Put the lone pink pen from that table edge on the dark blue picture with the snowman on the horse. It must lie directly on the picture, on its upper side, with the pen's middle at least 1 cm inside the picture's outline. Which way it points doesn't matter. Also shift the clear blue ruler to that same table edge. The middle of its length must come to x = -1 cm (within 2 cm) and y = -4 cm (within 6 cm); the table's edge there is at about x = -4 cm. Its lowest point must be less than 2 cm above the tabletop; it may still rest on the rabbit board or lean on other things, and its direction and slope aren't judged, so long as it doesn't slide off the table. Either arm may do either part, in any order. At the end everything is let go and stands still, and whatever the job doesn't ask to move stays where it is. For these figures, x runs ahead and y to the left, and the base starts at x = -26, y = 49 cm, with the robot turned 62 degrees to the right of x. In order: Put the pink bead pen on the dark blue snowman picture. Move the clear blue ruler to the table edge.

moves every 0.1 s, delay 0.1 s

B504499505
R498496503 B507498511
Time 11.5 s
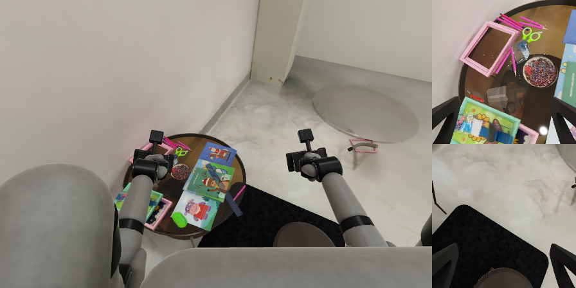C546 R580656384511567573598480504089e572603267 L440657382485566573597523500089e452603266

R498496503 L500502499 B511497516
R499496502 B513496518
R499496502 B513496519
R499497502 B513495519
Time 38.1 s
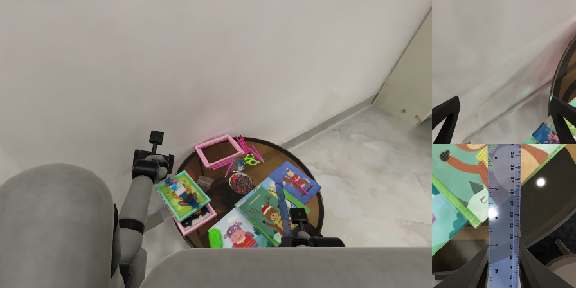C546 R561674309500594534600500498027e558607217 L445657384484566573597523501089e459603268

hold
hold
R503501503500492500490
R507501506500484500490
R512500509501479499490
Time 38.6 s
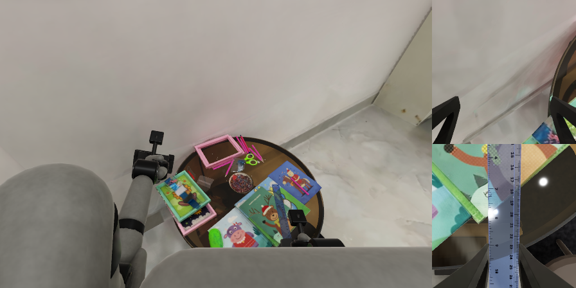C546 R560675308497594533600502505027e563606216 L445657384484566573597523501089e459603268

R515498512502479498490
R514499512501479498490
R513498512501479499490e555486518
R515497513502479499490e554482520
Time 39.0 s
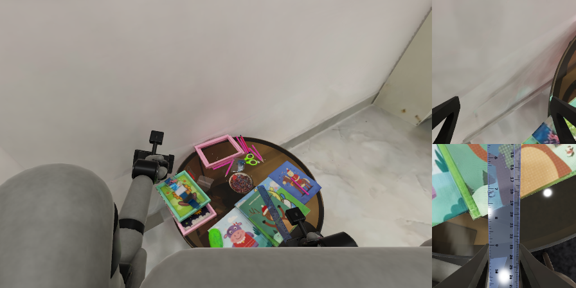C546 R563675310487595530594502533027e582603221 L445657384484566573597523501089e459603268

R516498513502479499490
R515499512501479499490
R513498512502479499490
R513497512502479499490
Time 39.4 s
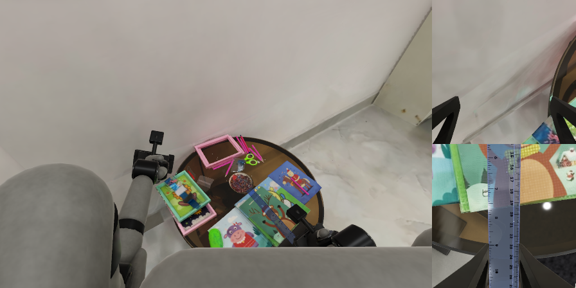C546 R568675314479594526581502559027e600595228 L445657384484566573597523501089e459603268

R512498511501479499490e533475525
R512498511501479499490e530475527
R512497512501479499490
R512498512501479499490
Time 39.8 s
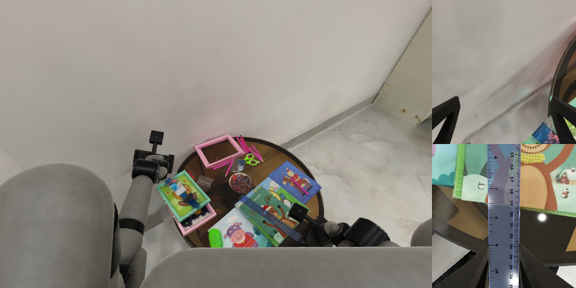C546 R572675317473594519561502579027e612586237 L445657384484566573597523501089e459603268

R511498511501479499490
R512498512502479499490
R511497512502478500490
R512498511501479500490
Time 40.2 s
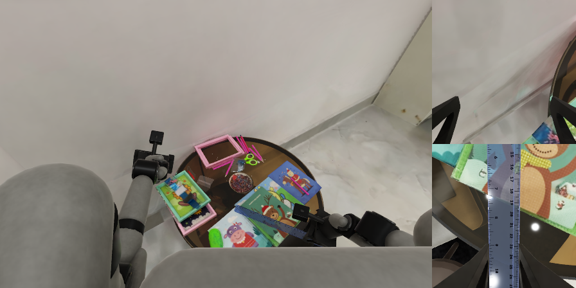C546 R576675320468594511536501593027e617580244 L445657384484566573597523501089e459603268

R512497511501479499490
R511497512501479499490
R510497511501479500490
R510498512501479500490
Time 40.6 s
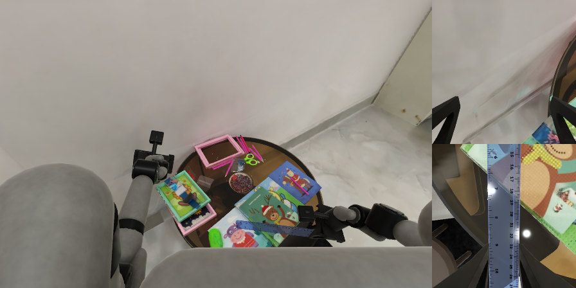C546 R580675322467594501508502600027e619577250 L445657384484566573597523501089e459603268

R508498512501479500490
R507497512501479500490
R507497512501479500490
R506498512501480500490
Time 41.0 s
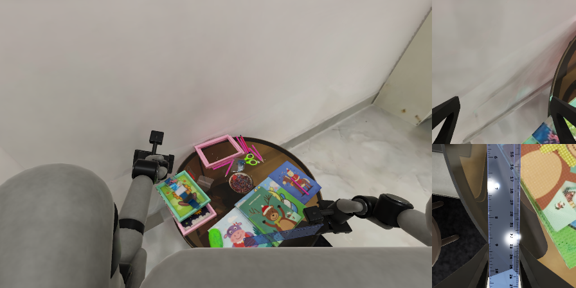C546 R585675325468594491479502598027e617577256 L445657384484566573597523501089e459603268

R505500511501480500490
R505504511501481501490
R505508511501482501490
R501505508501490500490
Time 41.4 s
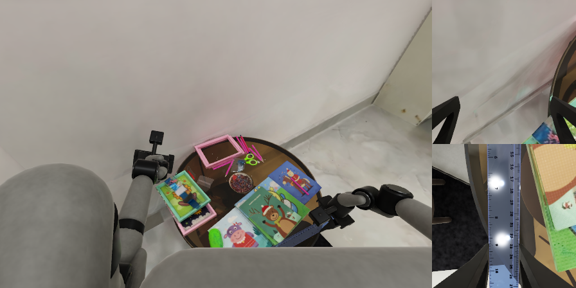C546 R589677327471594483454502589027e614580262 L445657384484566573597523501089e459603268

R495505506501495501490
R495507504501496501490
R496508504501497501490
R498506504501497500490
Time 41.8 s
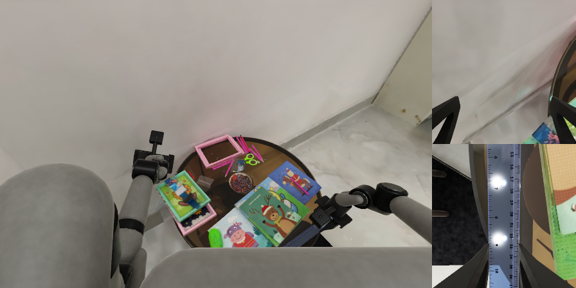C546 R589680328472594481447502585027e610582266 L445657384484566573597523501089e459603268

R498505506502497500490
R497505507502498501490
R497506506502498501490
R497503505
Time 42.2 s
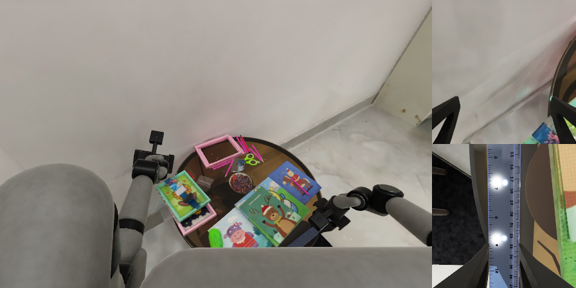C546 R589683327473594479445503584027e608584268 L445657384484566573597523501089e459603268

R497499506
R498498506
R498498506
R498498506
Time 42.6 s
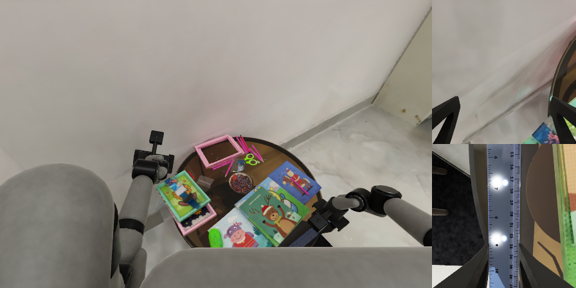C546 R589684327473594479444502583027e607585268 L445657384484566573597523501089e459603268

R499498505
R500499503
hold
hold
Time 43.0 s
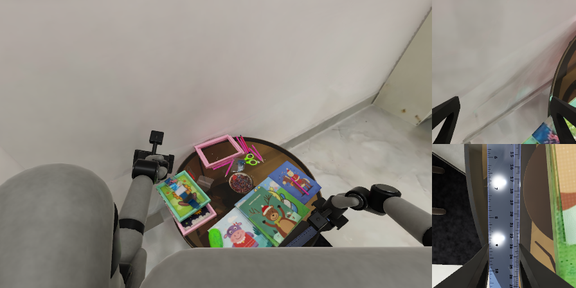C546 R588683328473594480444501583027e607585269 L445657384484566573597523501089e459603268

R500503501
R501506501
R500505500499500500514
R500503500499500500512
R499501500500500500509
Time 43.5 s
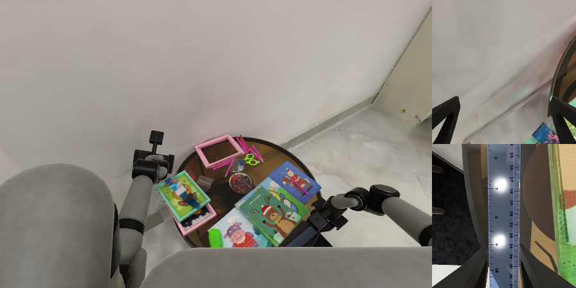C546 R588685329473594481444501583033e606585270 L445657384484566573597523501089e459603268

R501501499
R501501498
R501502498
R506485502
R511467506
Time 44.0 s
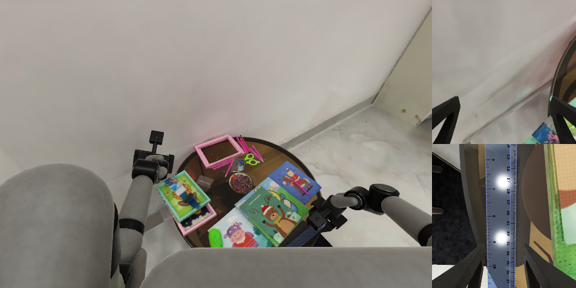C546 R588684329472594481444500583037e607584270 L445657384484566573597523501089e459603268

R518452508
R523446508
R516466505
R509489500
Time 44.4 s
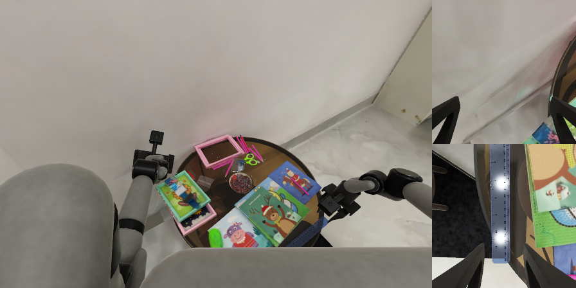C546 R593666333472594481444500583037e614576267 L445657384484566573597523501089e459603268

R500502497
R499505493
R499504495
R499503496
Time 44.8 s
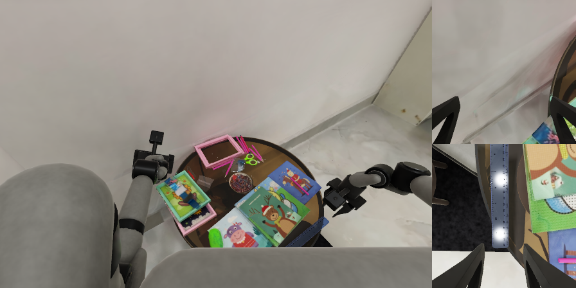C546 R595663335473595482444499583037e616573268 L445657384484566573597523501089e459603268

R499503496
R500502498
R500502498
hold
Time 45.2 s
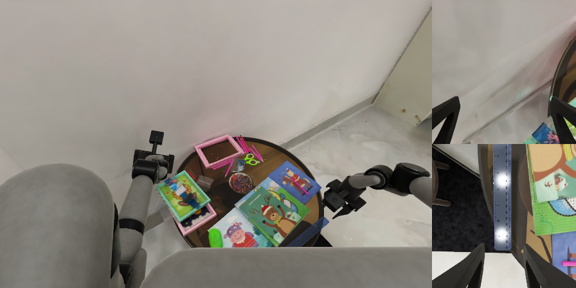C546 R595664334473594481444500583037e616574267 L445657384484566573597523501089e459603268

hold
hold
hold
hold
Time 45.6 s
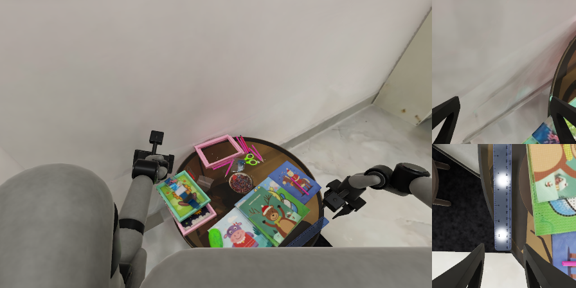C546 R595664334473594481444501583037e616574267 L445657384484566573597523501089e459603268

hold
hold
hold
hold
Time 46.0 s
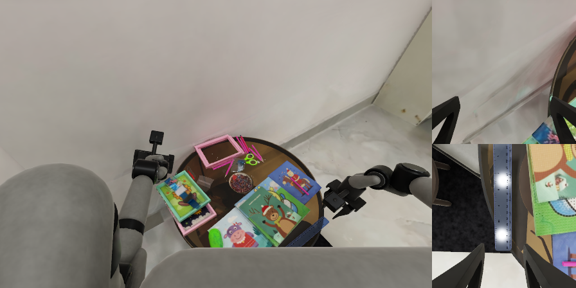C546 R595664334473594481444501583037e616574267 L445657384484566573597523501089e459603268

hold
hold
hold
hold
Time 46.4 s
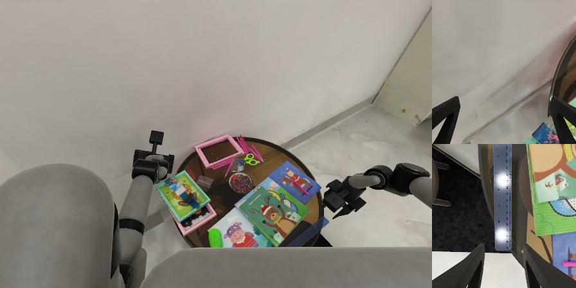C546 R595664334473594481444501583037e616574267 L445657384484566573597523501089e459603268

done
